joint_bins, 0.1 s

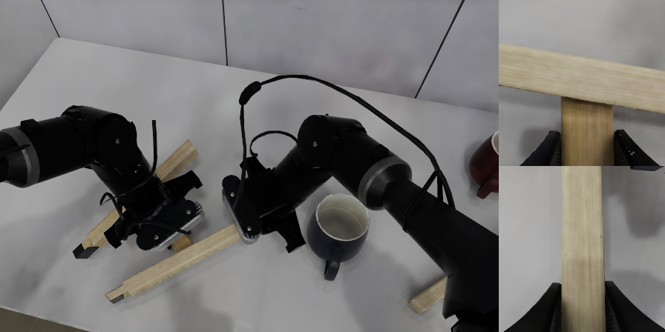R joints 39 117 -92 25 62 -107, 290 38 61, -15 41 -90, 72 66 18, 21. L joints -22 90 -57 -17 57 113, 248 142 60, -4 -27 -96, -78 61 -14, 28. Camera 30 -29 625, 54 14 -83, 25 -97 0

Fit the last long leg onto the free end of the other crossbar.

127 134 124 131 131 128 0 131 133 128 125 130 132 0
